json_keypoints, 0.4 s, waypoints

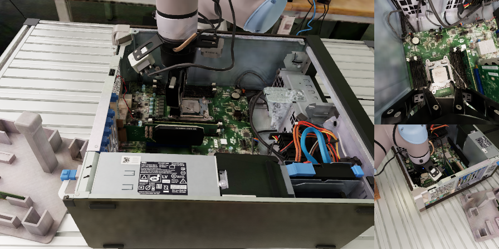R 321 -82 33, 6 4 -100, 98 -20 5, 57. Camera 810 -105 492, -67 7 -73, 2 100 8
{"arm": {"points": [313.6, -87.0, 152.4, 282.9, -74.1, 30.9, 358.1, -89.2, 34.5]}}

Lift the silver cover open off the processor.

{"arm": {"points": [312.5, -86.7, 158.4, 277.4, -72.8, 36.6, 361.6, -89.7, 40.8]}}
